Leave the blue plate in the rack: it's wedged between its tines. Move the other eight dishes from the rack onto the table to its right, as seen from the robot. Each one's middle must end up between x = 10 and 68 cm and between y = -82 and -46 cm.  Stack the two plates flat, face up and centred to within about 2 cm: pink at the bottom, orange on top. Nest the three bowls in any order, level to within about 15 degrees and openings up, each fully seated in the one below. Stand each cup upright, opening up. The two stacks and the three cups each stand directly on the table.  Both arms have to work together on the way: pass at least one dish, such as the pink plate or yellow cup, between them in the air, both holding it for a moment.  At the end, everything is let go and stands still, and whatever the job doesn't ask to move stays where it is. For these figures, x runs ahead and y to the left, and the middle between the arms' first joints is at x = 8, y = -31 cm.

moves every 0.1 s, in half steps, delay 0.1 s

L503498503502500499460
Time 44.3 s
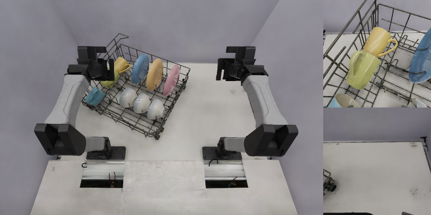C561 R582658383500568574600501498074 L430658383503569572600499497074

L505496505502502499460
L528496513510508494472
L549496518517514490494
L576500516520522486510
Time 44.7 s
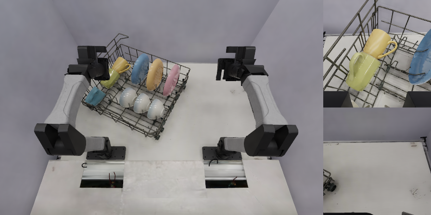C561 R582658383500568574600501498074 L431657384504567574600499496029

L594512510521528482500
L589518507516526483500
L590520503517528481500
L593516499517528479500
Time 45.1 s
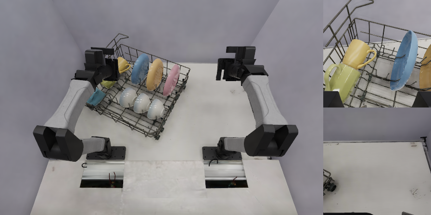C561 R582658383500568574600501498074 L443658386518558579598494482033

L592512495517528479500
L595510490515530479500
L594508485517532479500
L589510482515530481500
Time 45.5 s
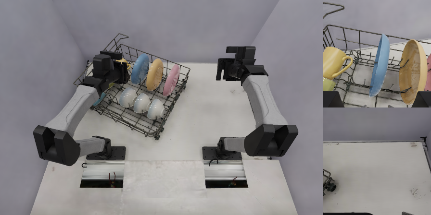C561 R582658383500568574600501498074 L457659385535549580594487467033

L588512474515530479500
L591510470515532479500
L583512470513530478500
L582512464513532478500
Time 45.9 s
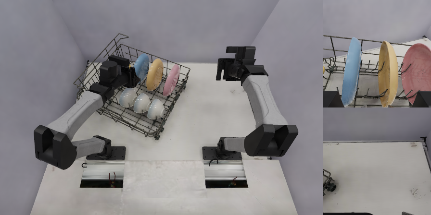C561 R582658383500568574600501498074 L472661381553538576585482450033

L581516460513532478500
L578516457513530480500
L575522452511532480500
L569524453508530481500
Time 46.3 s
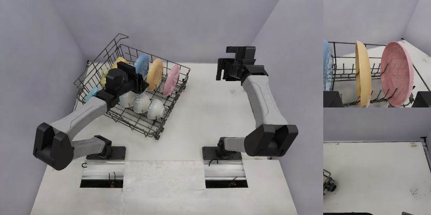C561 R582658383500568574600501498074 L482663376565529570576479438033

L562528455506526483500
L545522467503520488500
L538526478500514492500
L534532487499510496500
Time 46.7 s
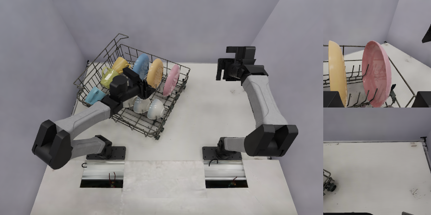C561 R582658383500568574600501498074 L490665371575520563566477428033

L534544485494510499500
L530548487492508500500
L521544489492506500500
L518538492494504501500
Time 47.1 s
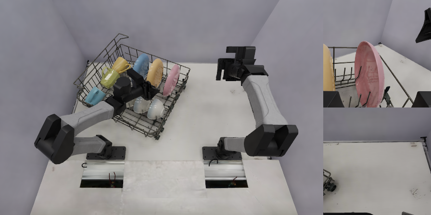C561 R582658383500568574600501498074 L495666370579518559562476425033

L515534495494504501500
L517534498493502503500
L516532500493502503500
L515526497495502503500
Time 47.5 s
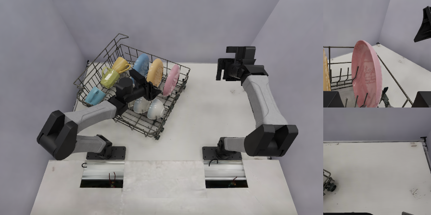C561 R582658383500568574600501498074 L498668370580517558560476424033

L511520498
L506514499
L504514501
L504514501
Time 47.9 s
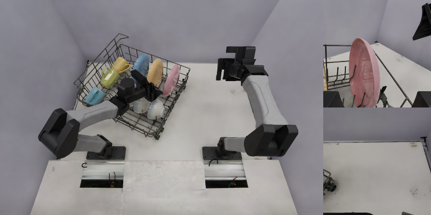C561 R582658383500568574600501498074 L499669370580518557559476423033

L504516499
L504516499
L504516501
L502516500
L502516500
L502516500
L502516500
L502516500
L502514500
L502510499
L500506498
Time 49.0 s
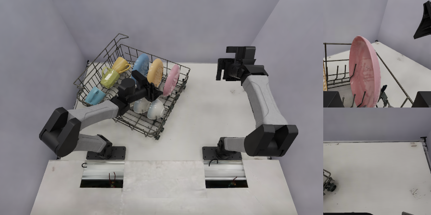C561 R582658383500568574600501498074 L499670370580519557560476424033

L500504498
L500504498
L500504498
L500504498
hold
L500504498
L500504500
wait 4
L500504502
L501506502
L511506513498498500500
L518504519
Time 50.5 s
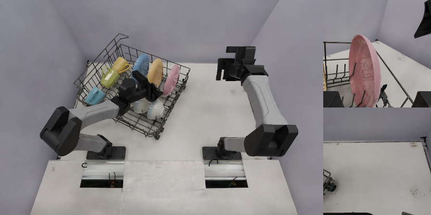C561 R582658383500568574600501498074 L500671370580519557560475424033

L528500527
L533490533
L537484533
L539488534
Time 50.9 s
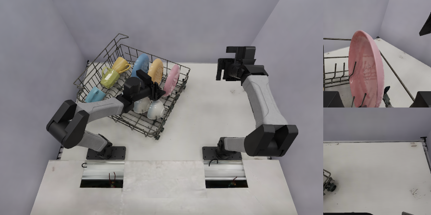C561 R582658383500568574600501498074 L504674374580522556561474425033

L538492530
L536492529
L527492523
L524488520
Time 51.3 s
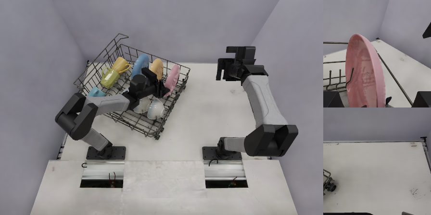C561 R582658383500568574600501498074 L510675378580522556560474425033

L521486517
L521488517
L519488517
L515490514
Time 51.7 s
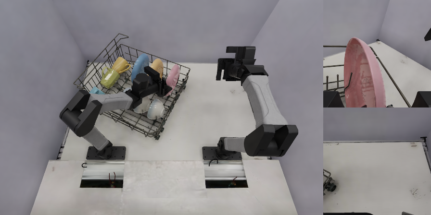C561 R582658383500568574600501498074 L513675380580521557560474425033

L514488511
L514486510
L513486507
L509490506
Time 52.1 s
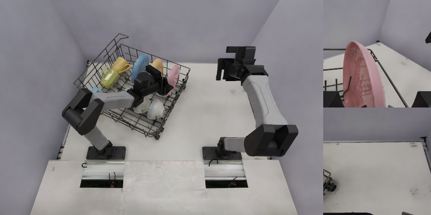C561 R582658383500568574600501498074 L514674381580520557560475425033

L505496503
L503498503
L503498503
L503498503
L503498503
L503498503
L503496503
L503496503
L502496500
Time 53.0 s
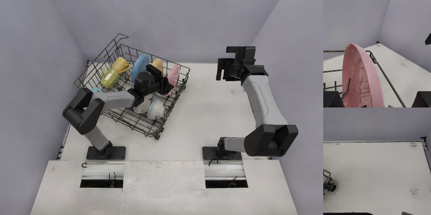C561 R582658383500568574600501498074 L515673382580520557560475424033

hold
hold
L502498500500500498467
L502498500500500498467
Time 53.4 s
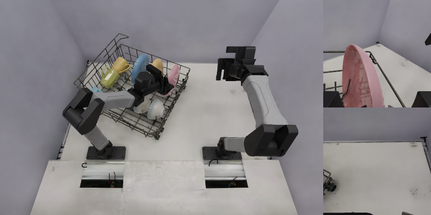C561 R582658383500568574600501498074 L515673382580519557560475425019

L502498500500500498481
L502500500500502500487
L502498500500502500487
L502498500500502500487
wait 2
L502494500499502494490
L500490502496502489490
L497478505495502478490
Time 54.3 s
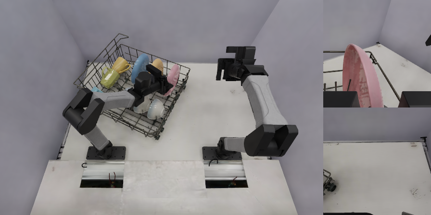C561 R582658383500568574600501498074 L515673382579519558561474425013

L492468506493504470490
L486462505492506463490
L481458502491506459490
L478462497491506459490
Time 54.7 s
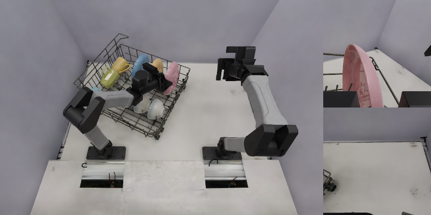C561 R582658383500568574600501498074 L514670384581513558558463427013

L476460496491506459490
L477460493492504463490
L478458491493504468490
L480454487495504476490
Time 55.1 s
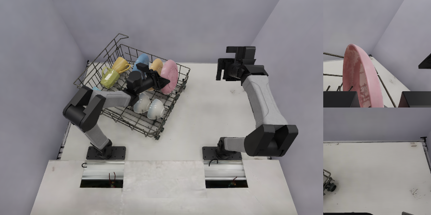C561 R582658383500568574600501498074 L510667385582503557551448431013

L483448486498504483490
L485430484501504488490
L488410483502504492490
L491390486503502495490
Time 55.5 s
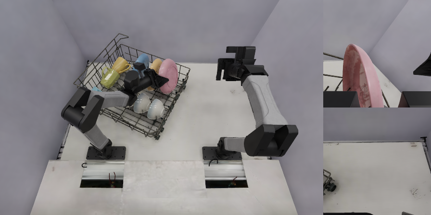C561 R582658383500568574600501498074 L509664385582501557547442433013

L494378492
L494394492504502499490
L494406492505500503490
L494416492504500507490
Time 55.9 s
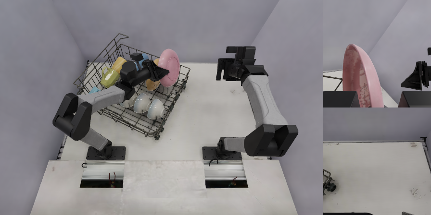C561 R582658383500568574600501498074 L509645385582496557545443431013

L494434492504500509490
L497438495517498514490
L503444497528496519490
L511464496539496528490
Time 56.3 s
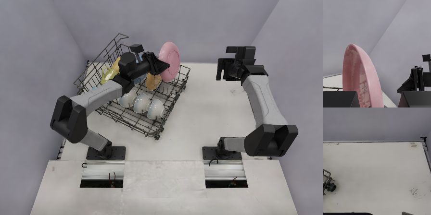C561 R582658383500568574600501498074 L509638386582499557548447430013

L516476500544496533490
L516490504549494536490
L516500510549494538490
L517506514550494541490
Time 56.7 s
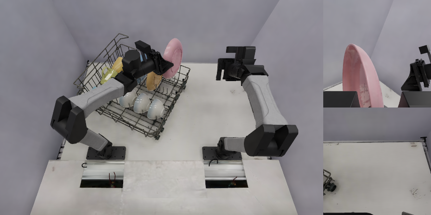C561 R582658383500568574600501498074 L514636385583500556553468421013

L518510519550494541490
L518508519550494541490
L518504519552494539490
R495498495497504503470 L516500518552494539490
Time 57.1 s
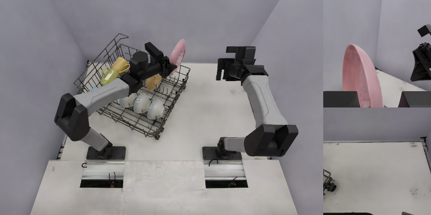C561 R582658383500568574600501498074 L518640386583505556556495417013

R492496492496508507470 L516498518555494538490
R476480480493516519483 L514498518555494538490
R462466468489526528505 L514498520554496540490
R452452460486532534500 L514494520553496537490
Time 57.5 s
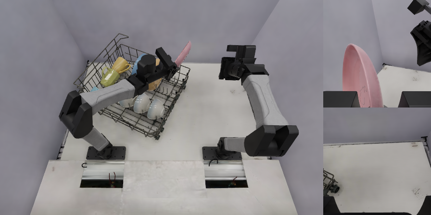C561 R580655383500567574600506495044 L522644387582509557554524419013

R447450455485534536500 L512488519551496535490
R459470457482532531500 L507484516543496527490
R457482455478534534500 L507486516543496527490
R452486452475538537500 L508488516546496529490
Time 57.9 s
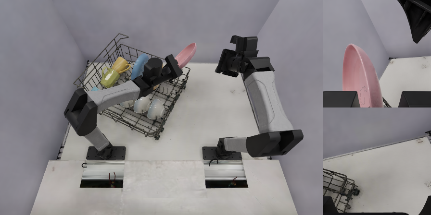C561 R571643379497566575596522484044 L525647388581512558547548425013

R464496463479530528500 L505484514538496521490
R458498468479534530500 L507484512540496524490
R456504469474538531500 L507482512545496527490
R445500471473542537500 L507486512550496532490
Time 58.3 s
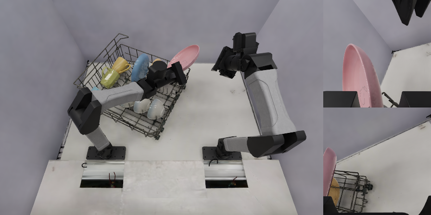C561 R562638375495570571588537469044 L527650389578516560537566435013

R441500472472544539500 L509492512551498537490
R446506475471546536500 L505496512550498539490
R446510477469548534500 L504496511550496539490
R453516489475542529500 L503496507549496536490
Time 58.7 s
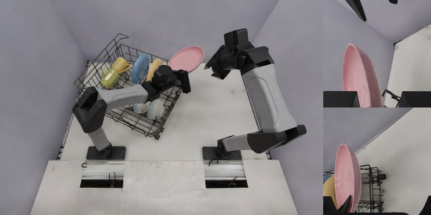C561 R553634372493574567575549455044 L529653389576519562523581447013

R460522497478536524500 L501498504545498535490
R478536507482528514500 L498498501536498529490
R488542516486520507500 L495498503528498521490
R496540516489512502500 L493498503520496513490
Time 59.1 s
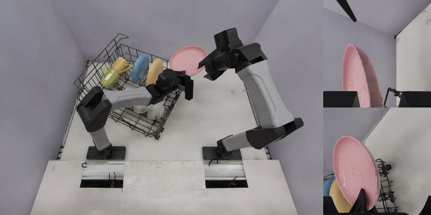C561 R546635372492577563561553442044 L531654389574520564508592461013

R501542513490508498500 L494498501515496508490
R501540513490506498500 L494500501509498504490
R501534513492506498500 L492506498507498506490
R502530511494506499500 L492512498505498505490
